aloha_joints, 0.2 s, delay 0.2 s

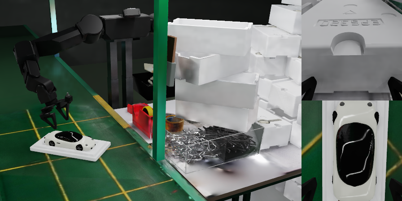R joints -40 72 51 -74 -64 48 48, 401 -463 118, 25 28 -93, 75 -66 0, 98. L joints 1 -24 6 88 28 -4 -21, 483 382 70, 95 2 -32, 4 -100 8, 99. Camera 1963 -721 793, -86 38 -35, 41 91 0
[0.019, -0.422, 0.101, 1.533, 0.495, -0.063, -0.364, 0.99, -0.691, 1.255, 0.895, -1.294, -1.112, 0.843, 0.833, 0.98]

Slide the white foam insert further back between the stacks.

[0.058, -0.422, 0.087, 1.492, 0.490, -0.072, -0.357, 0.99, -0.691, 1.255, 0.895, -1.294, -1.112, 0.843, 0.833, 1.00]
